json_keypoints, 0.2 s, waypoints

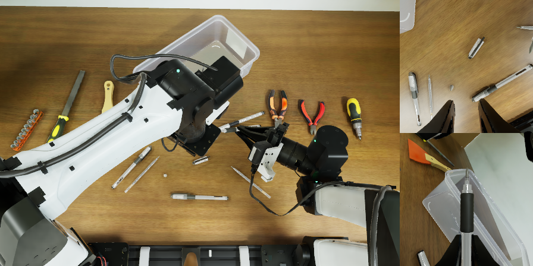R 276 -104 141, 50 86 -15, 63 -24 74, 10. L 242 10 163, 6 -2 -100, -57 -82 -1, 21. Camera 39 -1 747, 36 -1 -93, 1 -100 1
{"right": {"points": [216.1, -207.0, 158.8, 266.2, -100.8, 130.1, 285.1, -107.9, 152.5]}, "left": {"points": [234.9, 12.6, 282.4, 229.8, -7.3, 162.4, 253.4, 26.6, 162.9]}}

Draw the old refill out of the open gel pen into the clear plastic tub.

{"right": {"points": [216.1, -207.0, 158.8, 269.4, -102.0, 133.9, 281.9, -106.7, 148.8]}, "left": {"points": [242.1, -3.2, 306.7, 230.8, -20.0, 186.8, 265.9, -0.4, 187.5]}}
